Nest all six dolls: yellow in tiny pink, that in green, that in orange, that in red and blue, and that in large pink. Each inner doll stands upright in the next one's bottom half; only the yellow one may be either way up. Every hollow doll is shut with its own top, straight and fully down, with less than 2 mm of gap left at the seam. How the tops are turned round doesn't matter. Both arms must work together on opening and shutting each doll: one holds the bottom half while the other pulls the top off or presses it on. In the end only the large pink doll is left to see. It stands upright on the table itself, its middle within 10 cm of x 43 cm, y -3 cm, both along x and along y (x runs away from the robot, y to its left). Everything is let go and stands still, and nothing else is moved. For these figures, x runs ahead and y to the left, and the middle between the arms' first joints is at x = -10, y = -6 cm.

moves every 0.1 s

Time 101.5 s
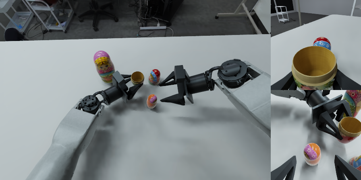C564 R518615300415553501501500600059e608581201 L499627323582513556556502417049e429598189

R502500498
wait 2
R493506497
R484512495
R479520495
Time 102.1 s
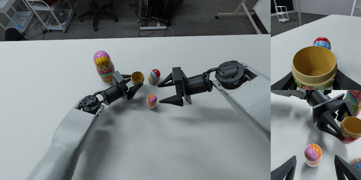C564 R515617299416554501500500600059e607581200 L499627323582513556556502417049e429598189

R477524494
R486522498
R493518500
R497512501500501500491
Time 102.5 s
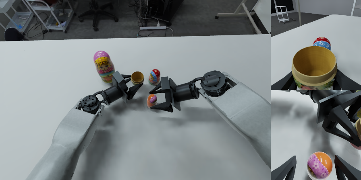C564 R509625297416554499500501600057e602584200 L499627323582513556556502417049e429598189

R498508501500501500491
R498503500500500500482
R499501501500500500482
R500501501500500500482
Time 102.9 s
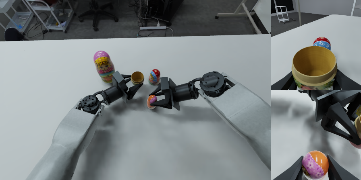C564 R509626298416554500500500600036e602584200 L499627323582513556556502417049e429598189

R500502500500500500482
R500502500500501500482
R500501500500500500482
R500500500500500500491
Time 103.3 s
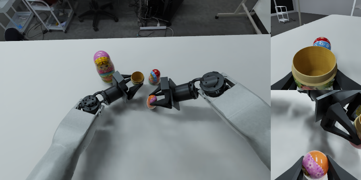C564 R509626298415553500500500600033e602584200 L499627323582513556556502417049e429598189

R500490500500501500491
R500480500500501500491
R497458504501501500490
R496443509501502500490
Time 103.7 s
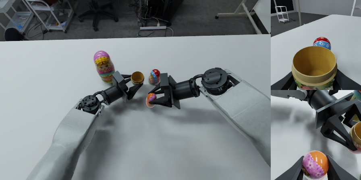C564 R508618298416554501502501600033e602584201 L499627323582513556556502417049e429598189

R489439523501503501490
R482444534502503501490
R477454540
R474459541502502501490
